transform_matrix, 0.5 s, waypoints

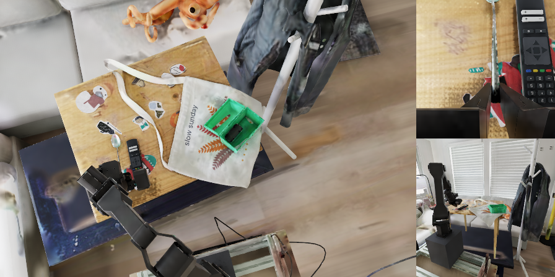R 376 206 31, 47 0 -88, -1 -100 0, 6. Camera 113 -19 1105, 29 -7 -96, -26 -96 0
matrix: 0.881 -0.010 0.474 0.376 -0.010 -1.000 -0.004 0.206 0.474 -0.001 -0.881 0.031; gripper: 0.006

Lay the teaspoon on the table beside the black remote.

matrix: 0.879 -0.008 0.478 0.375 -0.009 -1.000 -0.001 0.206 0.478 -0.003 -0.879 0.022; gripper: 0.001
